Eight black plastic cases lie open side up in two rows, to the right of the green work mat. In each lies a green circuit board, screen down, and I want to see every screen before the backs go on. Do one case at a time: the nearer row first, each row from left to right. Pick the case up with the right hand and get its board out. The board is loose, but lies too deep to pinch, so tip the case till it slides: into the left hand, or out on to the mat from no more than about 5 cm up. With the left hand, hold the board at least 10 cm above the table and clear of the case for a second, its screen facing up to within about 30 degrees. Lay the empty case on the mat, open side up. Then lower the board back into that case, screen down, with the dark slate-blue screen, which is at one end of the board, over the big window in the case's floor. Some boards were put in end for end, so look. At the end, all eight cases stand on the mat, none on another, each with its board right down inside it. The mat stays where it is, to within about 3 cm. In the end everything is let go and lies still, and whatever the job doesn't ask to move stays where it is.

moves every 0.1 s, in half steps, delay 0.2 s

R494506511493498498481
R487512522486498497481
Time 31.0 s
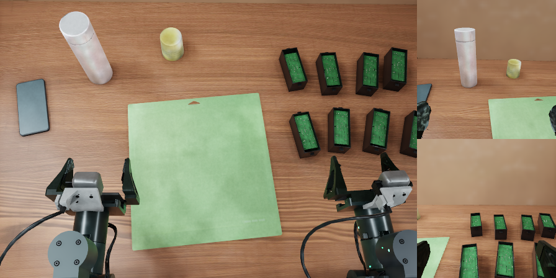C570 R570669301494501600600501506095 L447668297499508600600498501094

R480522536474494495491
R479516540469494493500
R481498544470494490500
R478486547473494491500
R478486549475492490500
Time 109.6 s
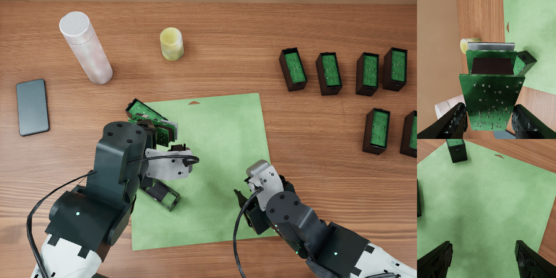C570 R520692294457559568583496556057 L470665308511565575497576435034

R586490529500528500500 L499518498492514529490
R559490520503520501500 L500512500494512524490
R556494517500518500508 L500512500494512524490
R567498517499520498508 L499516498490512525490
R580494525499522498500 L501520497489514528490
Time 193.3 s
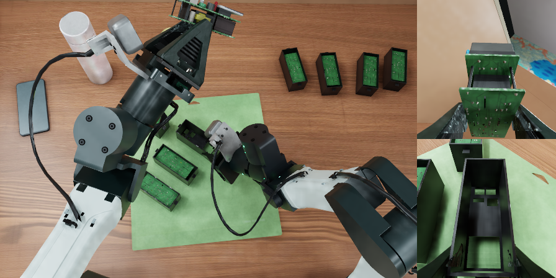C570 R498712319435559548558498582040 L495605326558467574538431439034

R512514493499504496519 L525520492468512502490
R516506492499504496512 L526510490470512499490
R516496492 L526506490470512499490
R520478490 L526508490469510497490
R522458489 L524510491469510497490
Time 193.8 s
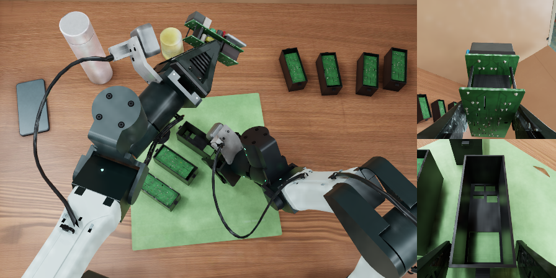C570 R499713318436560548558498581057 L498623328562499578542416466034

R525438488 L525516492467510498490
R527428487506502504500 L525522497465508499490
R543426496505506502500 L526526501463508497490
R557422508505508502500 L527530502463508497490
R544438513506506504500 L526508501477508496490
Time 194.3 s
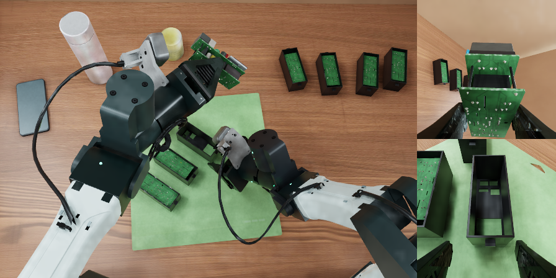C570 R504707314437562547559498581057 L500636327563526573545411493034

R542446526508512503500 L524500501483506496490
R549456537505516502500 L522500500483506496490
R561450551505524502500 L523508499479506495490
R543448545508518503500 L522500500485506495490
R540442558510520505500 L520502503483506496490
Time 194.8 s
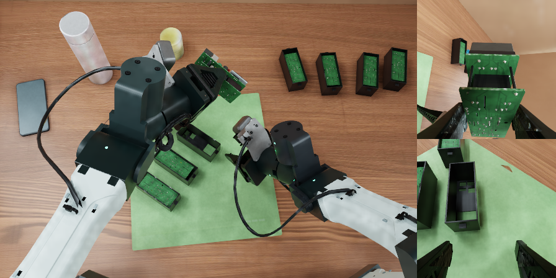C570 R514700317443563552567499575057 L501646327563543565546412514034

R545438571510524505500 L520504503481506496490
R557436581510530505500 L520512503478506498490
R542446565510524503500 L519502504484504498490
R544454562510524503507 L519502504485504495490
R550458568507528502507 L517504504481504496490
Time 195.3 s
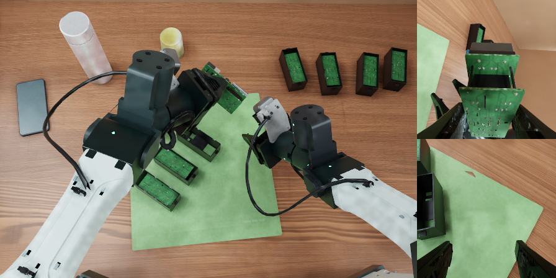C570 R524695327450562561577498564057 L502654326562555555548417529034

R562458581505532502500 L517516504475504497490
R547466565504526500500 L517506506483504496490
R547470565504526500505 L519506505483502496490
R551472570503528501505 L517508504481502496490
R562470583505532502500 L516516507477502496490
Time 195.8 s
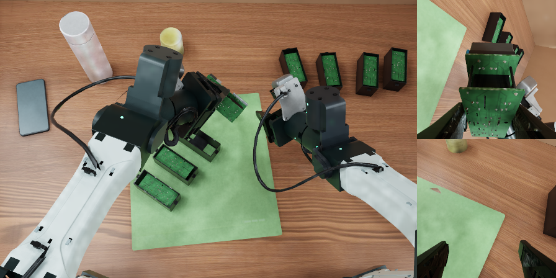C570 R532691337460560569585497553064 L503660325562564546549423541034

R551470564505526502500 L516508507483502496490
R550472562504526500506 L514508508481502496490
R552472572504528500506 L511510506479500495490
R562472583504532500500 L512518508475500497490
R553476563504526500500 L510512509481500496490
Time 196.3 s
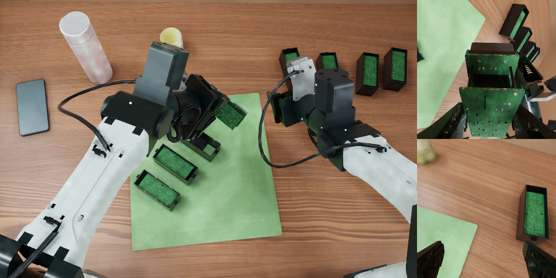C570 R541689349471560574592497538072 L504667324560573534551433554034

R552484561504522500500 L507514512481498496490
R555490569504520500500 L506518510477498496490
R557494574504520500500 L504524511473498498490
R542514552504514500500 L502542510467496498490
R523530532505508502500 L499552509464496497490
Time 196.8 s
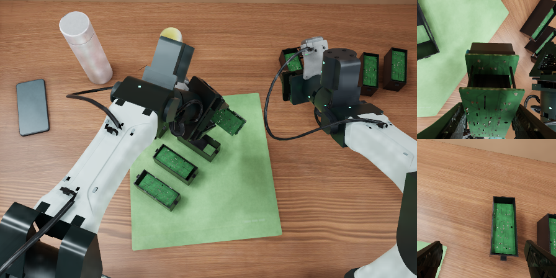C570 R551690361482560578597497525074 L503675323557579520552446566034

R514532518504506500500 L492558507474496495490
R514532508 L488552509485498495490
R514526499 L489536504493500494490
R514516499 L485534499490502497490
R514510499 L480534497487504501490
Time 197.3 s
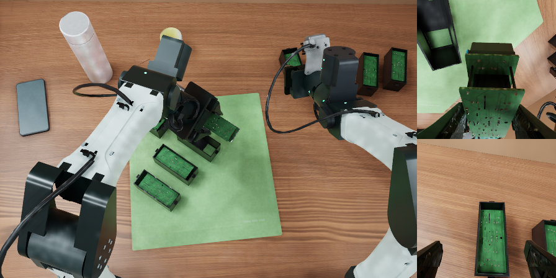C570 R553696366484558580598497522074 L501686323556583508550459576034

R515506501 L480530497488504502490
R515506501 L486522501492504501490
R515506501 L490512506496504501490
R515506501 L490510508496504501490
R513506499 L491508510496504501490
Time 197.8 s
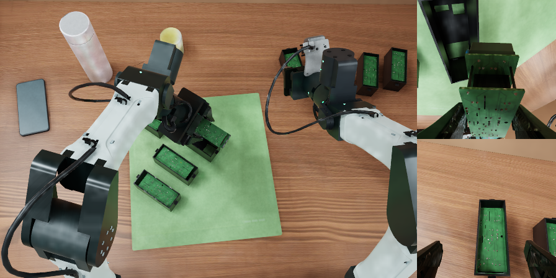C570 R553697366484558580598497522074 L496692322554584501551466579034

R506504500 L492506514
L491506514499502503490
L490506513
L492504514
L497500514
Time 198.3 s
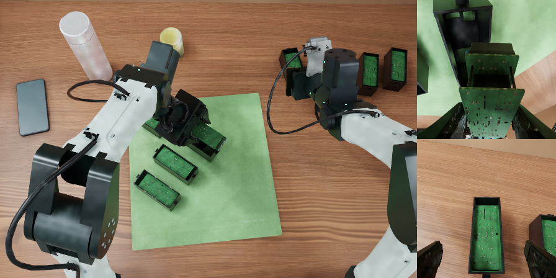C570 R555697366486559580598497520074 L494695322552585498552470580034

L499500513
L499500513
L498498511
L499498509
L500498506
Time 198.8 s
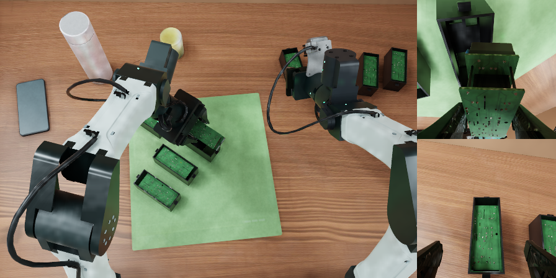C570 R555697366486559580598497520074 L494695322552586498553470580034

hold
hold
hold
hold
hold
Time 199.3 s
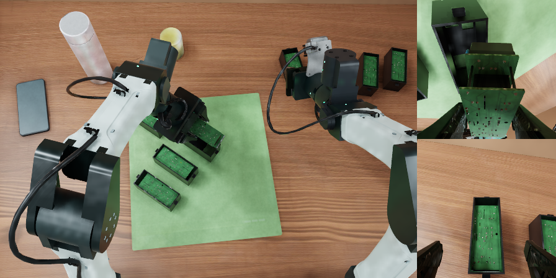C570 R555697366486559580598497520074 L494695323552586498553469579034

L499504498496500501490
L496510495494498502490
L497512497
L494514496495498504490
L493516492493496505490
L493518492493496505490
L493518492493496505490
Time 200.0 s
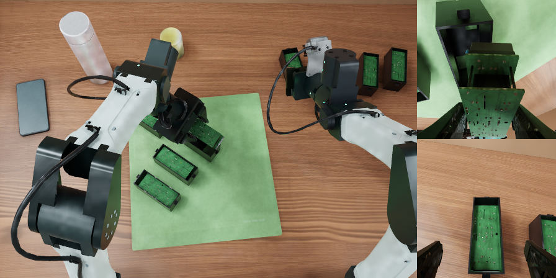C570 R555697366486559580598497520074 L493696323551586496553472580034

L493520492493494505490
L495518491493496503490
L494514490494496502490
L496510491494496502490
L496510491494496502490
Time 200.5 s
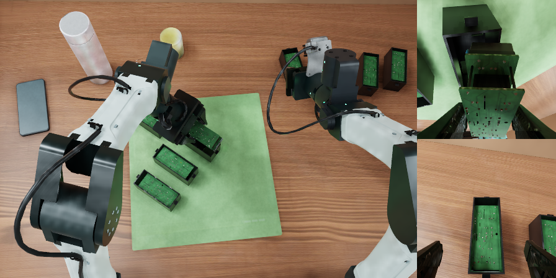C570 R555697366486559580598497520074 L493698323549587495553474581034

L496510491494496502490
L496510491494496502490
L496508491
L498508490
L499506492
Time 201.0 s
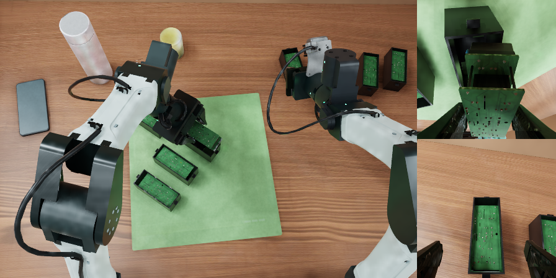C570 R555697366486559580598497520074 L492698323549587495552475581034

L500504494
hold
hold
hold
L496500500
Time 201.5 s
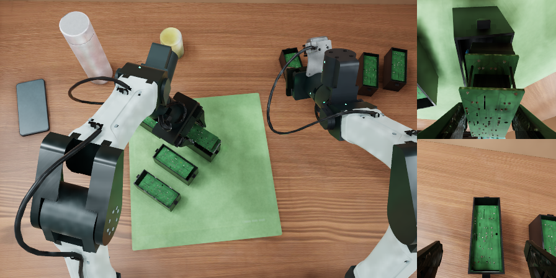C570 R555697366486559580598497520074 L492699322548587494552477583034

L489500500
L489500500
L484498502
L483498500
L485498499
L489498500
L489496500
L494502500501506504490
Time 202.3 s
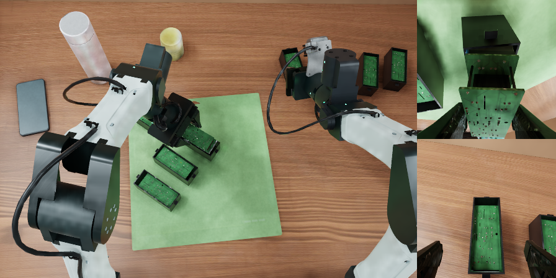C570 R555697366486559580598497520074 L489700322548587494551478583034

L496506501498506507490
L500510504499504509490
L504512511499506513490
L510506515499506515490
L511506517498504516490
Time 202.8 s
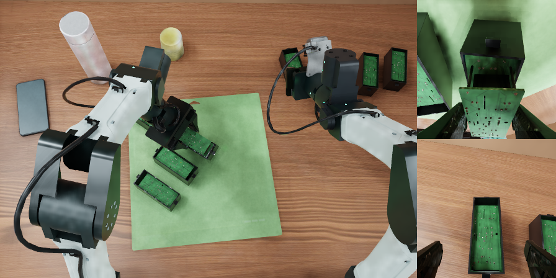C570 R555697366486559580598497520074 L488702320546588490552483584034

L513508516498504516490
L512510515496502519490
L514510514496502519490
L511506513499502515490
L511504513500502517490
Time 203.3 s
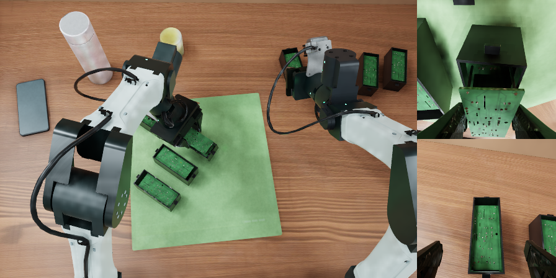C570 R555697366486559580598497520074 L489704321537591485555492583034

L513504510497502520490
L511502511499502515490
L508500510502502510490
L505498509504500505490
L506498510
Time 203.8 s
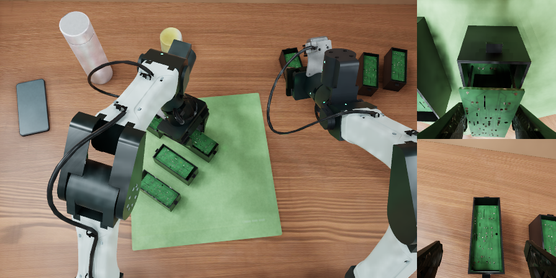C570 R555697366486559580598497520074 L490706322529594481555500583034

L507496508
L507496508
L507496508
L505498509
L504498505
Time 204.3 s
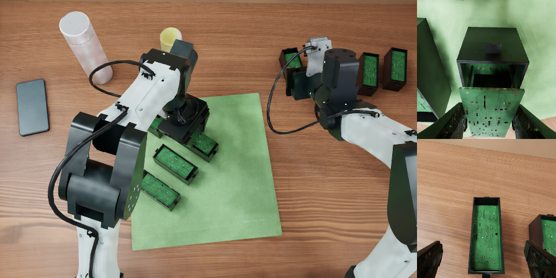C570 R555697366486559580598497520074 L490706322527595482555501584034

L503498503
L503498501
L503498501
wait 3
R502514499500500500484 L503498501500502500515
R503528501500500500484 L503498501500502500515
R502550499498500501492 L500500500500500500510
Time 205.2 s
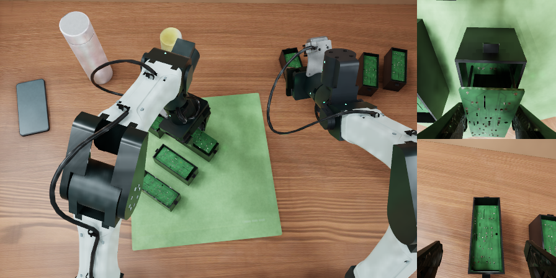C570 R555697366486559580598497520074 L491706323526595482555500583034

R503564497 L498504494
R504564494 L497494493
R505558496 L497486493
R506542498 L499472496
R506530498 L499462503
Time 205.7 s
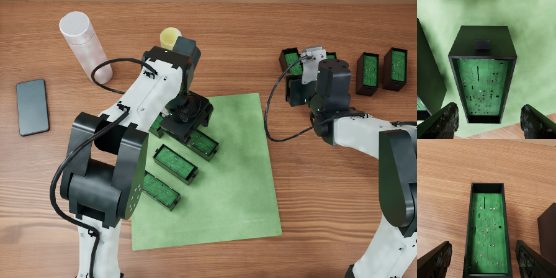C570 R555707367486558580598497520058 L491705323526595483556500583048

R506522498 L500458506
R504516499 L500464506
R504512499 L500464506
R504508499 L500464506506500498500
R504506499 L500462504506500498500
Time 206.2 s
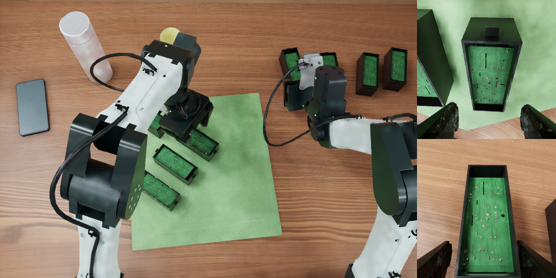C570 R555713366486558580598497519058 L491701322525595480555503583048

R504506499 L500460504506500498500
R504508499 L500460506507500497500
R504508499 L500462506507500497500
R504506499 L500466504507500497500
R504504499 L500470506507500497500
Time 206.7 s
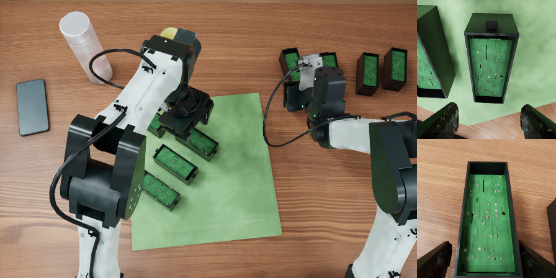C570 R555713366486558580598497519058 L491699322525595479555503583048

R504504499 L500470506507500497500
R504504500 L500472504507500497500
R504504499 L500472504507500497500
L500476504507500497500
L499482503
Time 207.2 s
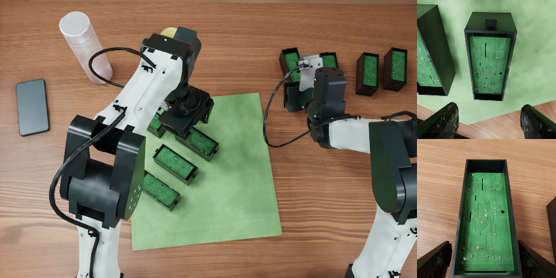C570 R555714366487558580598497519058 L491697323525595480555503583048

L500492500
hold
hold
hold
R498498501500500500471 L499492498500502500460
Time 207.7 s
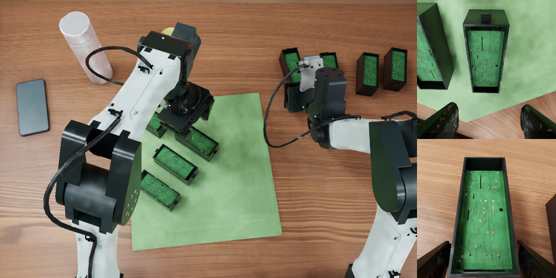C570 R556714366487559580598497519058 L491694323526595483556500583048

R498498501500500500471 L501480497503502501460
R498498501500500500487 L504464499514506503483
R498498501500498500491 L506450504529508504500
R498490501500498500491 L507446502537512507500
R498482501500500500491 L504456494537512511500
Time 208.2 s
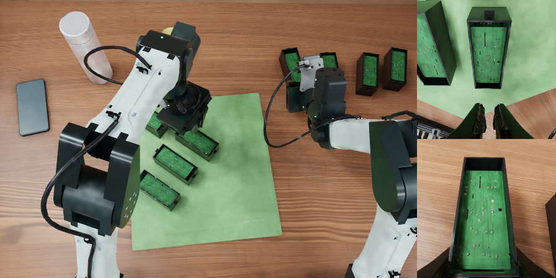C570 R556714366487559580598497519040 L492691323527595485556497583005

R497456499502498499490 L503470490534510515500
R496430500504496499490 L501478491533508517500
R494406500519490493490 L501476491534506515500
R490386506538482487490 L500474494536504514500
R485376506547476482490 L500474494536502514500
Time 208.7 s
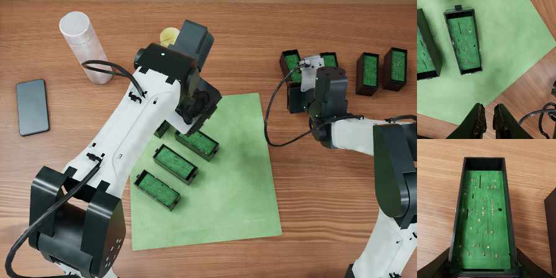C570 R556713364487561578598497520040 L496679322525596510563476574005

R483376500550474479490 L502474493535500512500
R481380496550472479490 L502476495535496512500
R480384493549472477490 L502476495536494510500
R477386490549472477490 L503476497535494508500
R478386487549472477490 L502476495535492508500
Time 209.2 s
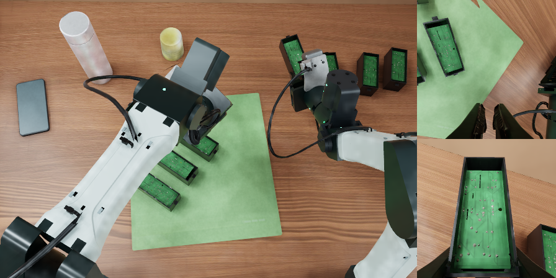C570 R553697364480541589594481530040 L500669321525590536567458561005

R477386485551472476490 L505476496534490506500
R476386483551472476490 L505478496536490505500
R474388482551472476490 L504478499536488503500
R472390479551472476490 L504478499536488503500
R471390475551472476490 L504476500535486501500
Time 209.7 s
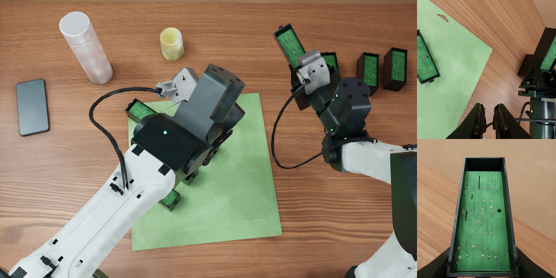C570 R549682361468519593584460537040 L505660319527576559566441546005

R472392472551472476490 L504476500534484500500
R469390471551472476490 L505476502533484498500
R469392469551474476490 L505478502533482496500
R468392467551474478490 L506478504532482494500
R470392467553474477490 L506480504531482492500
